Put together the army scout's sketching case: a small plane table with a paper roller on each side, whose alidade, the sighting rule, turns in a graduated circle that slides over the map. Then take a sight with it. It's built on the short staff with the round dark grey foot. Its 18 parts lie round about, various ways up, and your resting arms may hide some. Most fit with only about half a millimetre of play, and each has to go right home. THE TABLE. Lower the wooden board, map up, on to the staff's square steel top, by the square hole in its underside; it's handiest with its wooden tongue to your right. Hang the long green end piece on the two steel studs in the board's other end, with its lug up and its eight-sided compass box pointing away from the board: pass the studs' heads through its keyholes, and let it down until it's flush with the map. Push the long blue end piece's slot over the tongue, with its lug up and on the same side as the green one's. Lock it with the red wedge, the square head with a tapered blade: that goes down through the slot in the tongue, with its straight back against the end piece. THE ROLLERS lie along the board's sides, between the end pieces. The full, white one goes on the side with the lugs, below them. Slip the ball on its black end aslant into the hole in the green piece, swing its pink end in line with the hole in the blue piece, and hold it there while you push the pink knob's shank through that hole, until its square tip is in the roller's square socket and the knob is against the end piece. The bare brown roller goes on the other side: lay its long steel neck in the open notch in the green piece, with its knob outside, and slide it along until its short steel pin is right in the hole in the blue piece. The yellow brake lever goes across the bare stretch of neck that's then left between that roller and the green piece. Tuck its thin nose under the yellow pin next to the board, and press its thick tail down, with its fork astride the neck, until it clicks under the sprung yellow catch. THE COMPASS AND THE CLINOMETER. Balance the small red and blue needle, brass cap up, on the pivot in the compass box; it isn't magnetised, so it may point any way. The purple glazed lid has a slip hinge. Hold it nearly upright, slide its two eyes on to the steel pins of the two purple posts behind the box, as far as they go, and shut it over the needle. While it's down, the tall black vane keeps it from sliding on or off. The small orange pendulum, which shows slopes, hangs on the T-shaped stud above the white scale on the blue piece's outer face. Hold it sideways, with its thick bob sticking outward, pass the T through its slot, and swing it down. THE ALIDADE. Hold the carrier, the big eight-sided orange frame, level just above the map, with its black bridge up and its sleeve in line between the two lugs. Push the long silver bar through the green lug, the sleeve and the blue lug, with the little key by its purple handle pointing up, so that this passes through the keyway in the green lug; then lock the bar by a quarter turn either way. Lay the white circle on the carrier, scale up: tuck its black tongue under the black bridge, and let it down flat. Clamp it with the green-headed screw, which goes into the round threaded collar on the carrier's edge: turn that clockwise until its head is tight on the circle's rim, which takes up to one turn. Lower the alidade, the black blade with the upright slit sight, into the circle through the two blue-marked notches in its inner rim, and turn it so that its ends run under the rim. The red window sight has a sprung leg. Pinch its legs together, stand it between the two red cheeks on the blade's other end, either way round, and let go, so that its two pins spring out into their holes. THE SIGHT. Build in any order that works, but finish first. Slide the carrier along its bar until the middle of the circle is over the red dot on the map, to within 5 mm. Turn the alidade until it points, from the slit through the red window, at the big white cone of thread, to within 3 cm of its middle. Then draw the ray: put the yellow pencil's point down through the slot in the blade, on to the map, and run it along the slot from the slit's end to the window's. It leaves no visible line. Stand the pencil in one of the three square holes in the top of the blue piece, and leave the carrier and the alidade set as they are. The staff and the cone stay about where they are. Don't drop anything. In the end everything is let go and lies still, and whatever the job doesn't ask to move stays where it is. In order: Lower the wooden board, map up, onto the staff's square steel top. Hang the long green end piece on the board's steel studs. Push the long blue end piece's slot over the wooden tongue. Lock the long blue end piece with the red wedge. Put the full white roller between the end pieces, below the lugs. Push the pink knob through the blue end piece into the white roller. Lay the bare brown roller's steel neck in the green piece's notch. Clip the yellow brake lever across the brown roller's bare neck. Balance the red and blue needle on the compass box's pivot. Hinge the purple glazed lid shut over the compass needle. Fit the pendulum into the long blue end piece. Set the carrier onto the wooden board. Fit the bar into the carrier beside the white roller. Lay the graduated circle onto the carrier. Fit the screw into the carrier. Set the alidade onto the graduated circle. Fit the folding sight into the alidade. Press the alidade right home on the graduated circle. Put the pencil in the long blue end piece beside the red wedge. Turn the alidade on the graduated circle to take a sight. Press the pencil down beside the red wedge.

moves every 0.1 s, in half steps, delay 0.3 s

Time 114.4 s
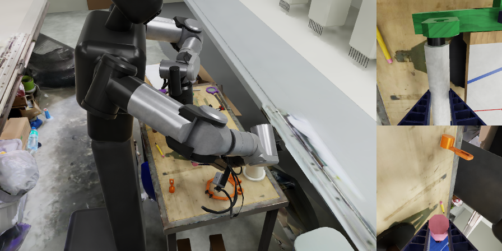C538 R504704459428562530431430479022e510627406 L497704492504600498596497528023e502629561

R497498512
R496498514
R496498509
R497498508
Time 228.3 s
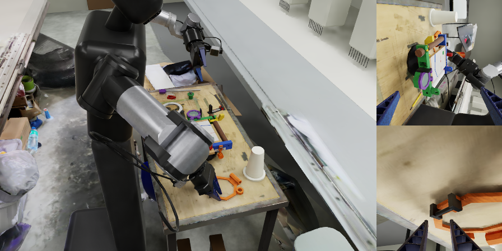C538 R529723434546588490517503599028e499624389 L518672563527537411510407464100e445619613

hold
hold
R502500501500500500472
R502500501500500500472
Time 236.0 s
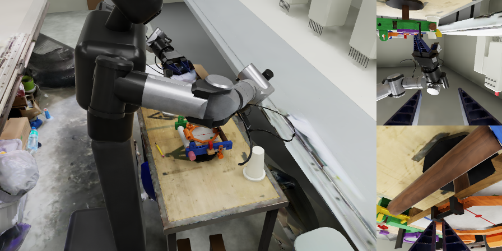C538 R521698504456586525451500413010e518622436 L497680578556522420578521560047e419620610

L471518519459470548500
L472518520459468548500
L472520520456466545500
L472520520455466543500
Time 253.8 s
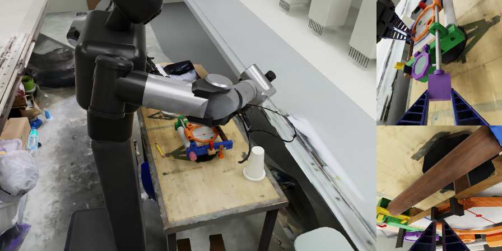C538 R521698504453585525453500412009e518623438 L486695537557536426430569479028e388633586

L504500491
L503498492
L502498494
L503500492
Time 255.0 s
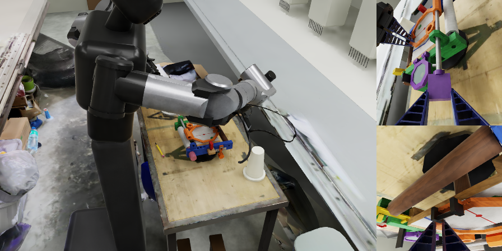C538 R521698504454585525453500412009e518623438 L487695533557536426430569479028e388634587

L504498491
L502498494
L502498494
L504500491
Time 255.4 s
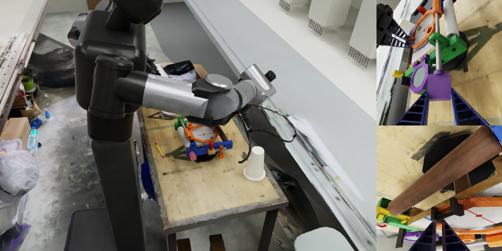C538 R521698504454585525453500412009e518623438 L488695531557536426430569479028e389634587

L505500489
L504498491
L503498492
L504498491
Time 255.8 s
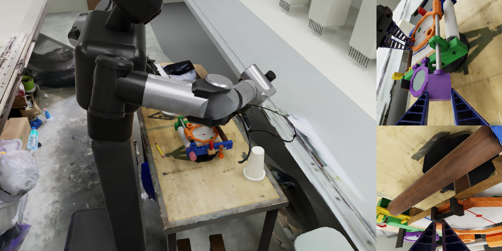C538 R521698504454585525453500412009e518623438 L488695529557536426430569479028e389634587

L503500492
L502500494
L503498492
L504498491
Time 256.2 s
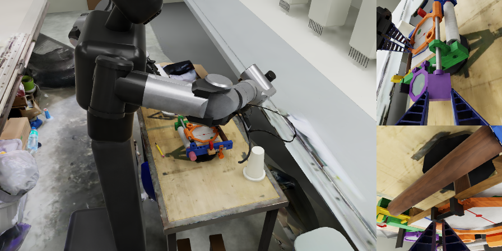C538 R521698504454585525453500412009e518623438 L489695528557536426430569479028e390635588

L504498491
L504500491
L502500489
L502498494
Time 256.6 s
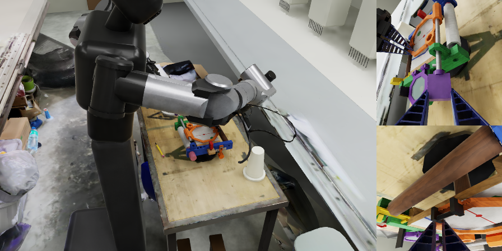C538 R521698504454585525453500412009e518623438 L489695526557536426430569479028e390635588

L502498494
L504500491
L505500489
L502498494
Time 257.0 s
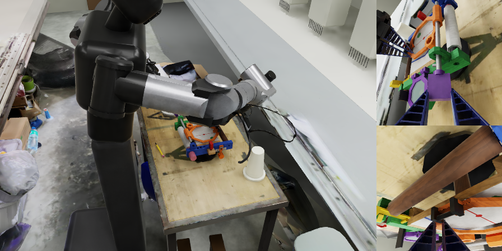C538 R521698504454585525453500412009e518623438 L490695524557536426430569479028e391636588

L502498497
L501500496
hold
hold
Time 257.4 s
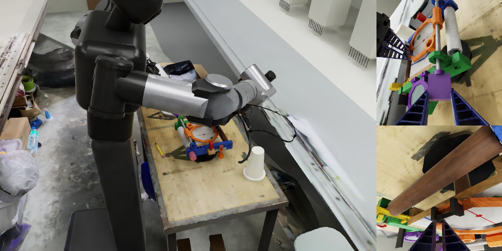C538 R521698504454585525453500412009e518623438 L490695523557536426430569479028e392636589

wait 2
L500498500501500498515
L500498500501500498515
L500500500500500500512
hold
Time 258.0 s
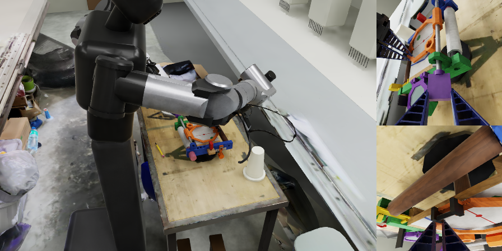C538 R521698504454585525453500412009e518623438 L490695522557536426431569479029e392636589

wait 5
L495498508
L490494515
L481490526
L475486531
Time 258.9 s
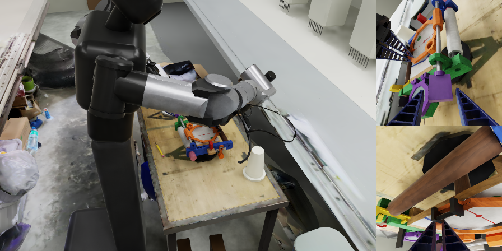C538 R521698504454585525453500412009e518623438 L490695523557536426431569479041e391635588

L474488533
L476488532
L487494520
L496500507
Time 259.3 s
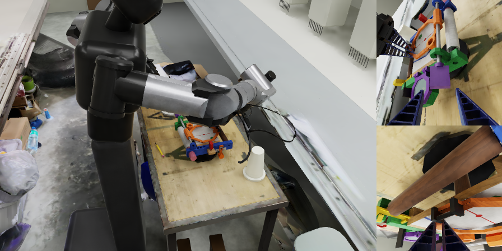C538 R521698504454585525453500412009e518623438 L486692527557535426431569479041e388632587

hold
hold
L502502497491508499500
L507506493482518495500
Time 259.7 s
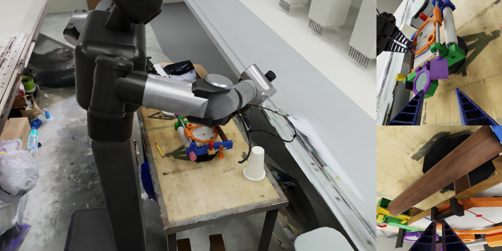C538 R521698504454585525453500412009e518623438 L484691531557536426431569479041e387632586

L517512492475526491500
L521514490472530489500
L523514491473528490500
L521514490472528491500
L517512492477524492500
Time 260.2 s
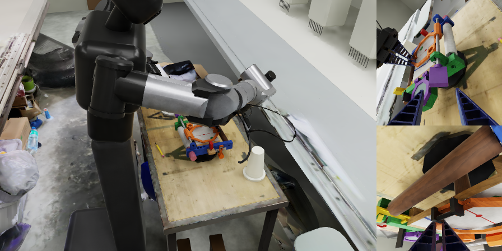C538 R521698504454585525453500412009e518623438 L485692528546521414430569480041e394640588

L515510495484516495500
L507504497492508497500
hold
hold
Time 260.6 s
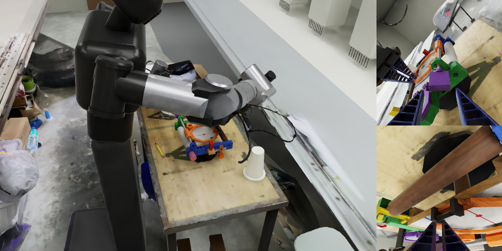C538 R521698504454585525453500412009e518623438 L488694526530502405431570480041e410654589

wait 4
L504500486
L507500471
L508498469
L505498477
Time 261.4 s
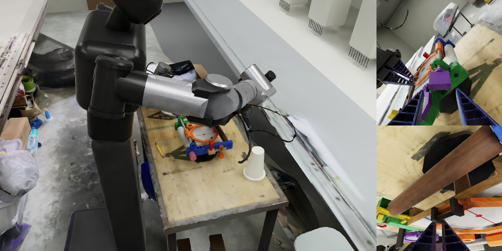C538 R521698504454585525453500412009e518623438 L489695525528500404431570480041e414656588

L505498482
L504498483
L502498489
L501500496
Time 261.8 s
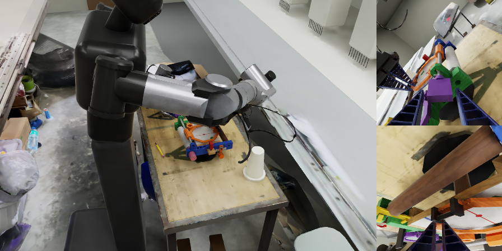C538 R521698504454585525453500412009e518623438 L490695521528500404431570480041e414657587

hold
hold
L501500498501500503460
L501500498501500503460
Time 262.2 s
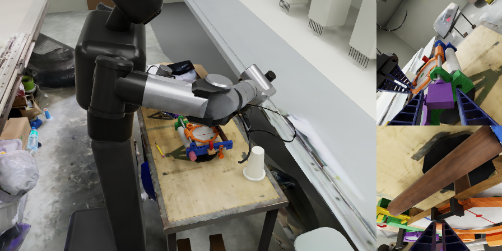C538 R521698504454585525453500412009e518623438 L491695519528500404431570480041e414658587

L500500500500500500472
L500500500500500500472
L500500500500500500472
hold
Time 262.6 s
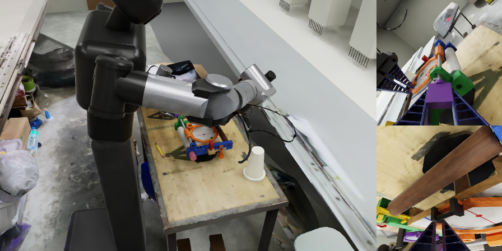C538 R521698504454585525453500412009e518623438 L491695519528500404431569480028e414658586

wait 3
L499500502505500484490
L499500502508498469490
L499500502510498466490
L501500503510498466490
L501500503510498466490
L501500503509498468490
L501500503509498468490
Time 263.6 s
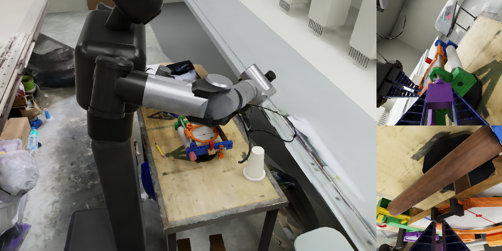C538 R521698504454585525453500412009e518623438 L491695519528500404447584484028e413659584

L501500503509500468490
L502500501509500468490
L502500501509500468490
L502500501509498468490
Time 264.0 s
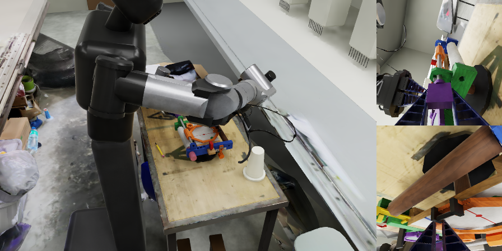C538 R521698504454585525453500412009e518623438 L491695519529500404473596492028e412661581

L501500503509498468490
L501502503505500482490
hold
hold
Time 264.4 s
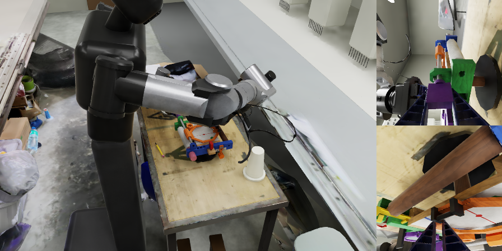C538 R521698504454585525453500412009e518623438 L491695519529499404498600499028e412663579

hold
hold
L501500498501498498490
L501502496
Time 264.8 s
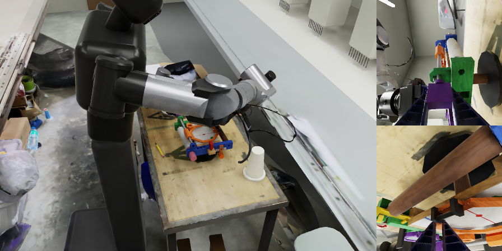C538 R521698504454585525453500412009e518623438 L491695519528499404500600499028e412663578

L501502496
L503502495
L503500495
L500500500
L500500500
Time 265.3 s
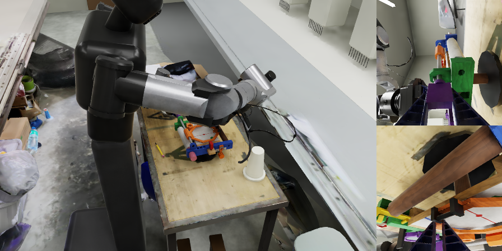C538 R521698504454585525453500412009e518623438 L491695518529499404501600499028e412663578

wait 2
L500500500501500498490
L501500498501500496490
L501500498502500494490
hold
L501500498502500497490
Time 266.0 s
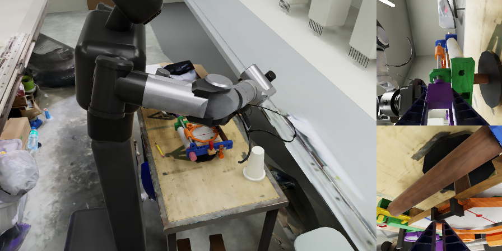C538 R521698504454585525453500412009e518623438 L491695518529499404502600500028e412664577

L501500498502500494490
L501502498502500494490
L501502498503500495490
L501500498499500504490
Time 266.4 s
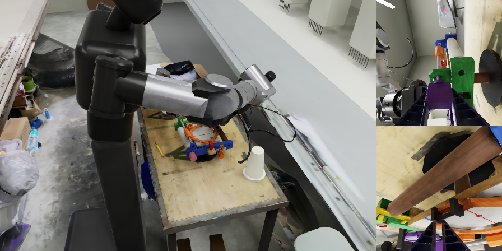C538 R521698504454585525453500412009e518623438 L491695518529499404506600501028e412664577

L503500499496500514490
L502502501495498518490
L502502501495500518490
L500502500498500511490
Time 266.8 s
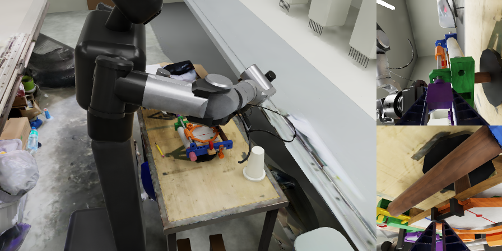C538 R521698504454585525453500412009e518623438 L491695518529499404504600500028e412664577

hold
hold
L499500502
L499500502503500492490
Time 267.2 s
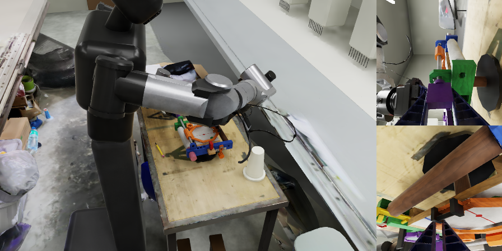C538 R521698504454585525453500412009e518623438 L491695517529499404495600497028e412663578

L498502499505500484490
L500502500506500483490
L500502500505500484490
L499502502501500498490
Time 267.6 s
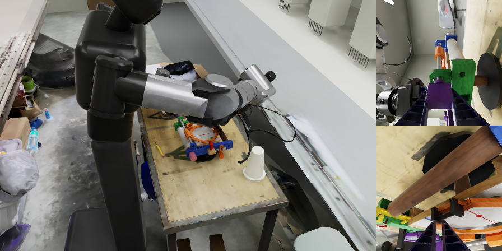C538 R521698504454585525453500412009e518623438 L491695518529499404499600499028e411663578

L500502500497500512490
L500500500496500509490
hold
hold
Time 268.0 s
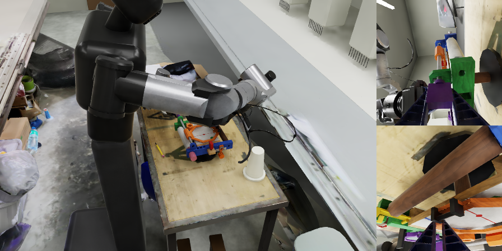C538 R521698504454585525453500412009e518623438 L491695517529499404504600500028e411664577

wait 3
L502500497
L503500492
L503500488
L504500486
L505500489
